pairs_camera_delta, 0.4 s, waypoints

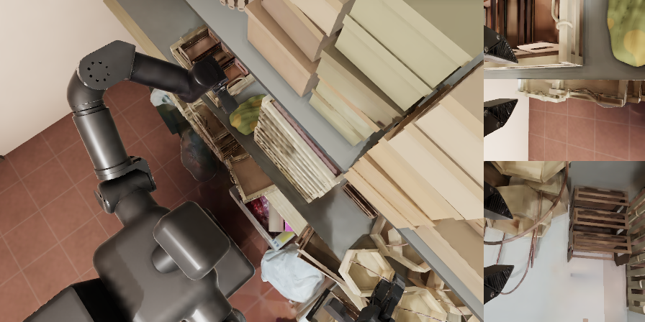R 441 347 842, 62 -60 50, 16 -52 -84, 57. L -152 -283 1119, -28 -7 96, -77 61 -18, 46. Camera 1531, 0 -28 -96

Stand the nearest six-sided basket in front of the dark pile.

R: position x=+1 y=+1 z=+0 rotation rx=+0.3 ry=+0.3 rz=+0.1 grip=-40 | L: position x=+0 y=+0 z=+0 rotation rx=-0.2 ry=+0.0 rz=+0.1 grip=+1
